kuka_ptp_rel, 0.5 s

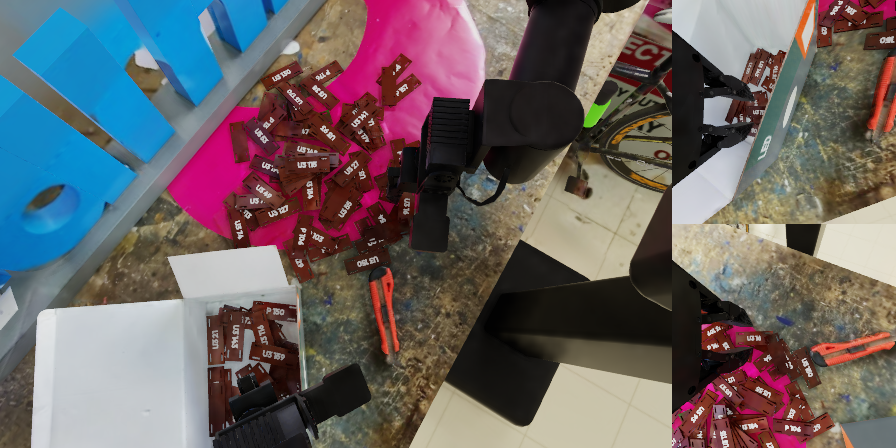R joints -59 -8 97 -107 33 76 85, 297 67 22, 0 0 -100, 91 42 0, 40. L joints -92 95 -116 -112 -29 -7 -55, 334 484 53, 17 13 -98, -82 57 -7, 41. Camera 305 315 753, 10 -18 -98, -85 -53 1

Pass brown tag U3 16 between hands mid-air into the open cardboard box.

R: PTP_REL {A1 0.39, A2 -0.44, A3 -0.12, A4 0.11, A5 -0.03, A6 -0.48, A7 -0.44}
R: GRIP(39.0)
L: GRIP(41.6)
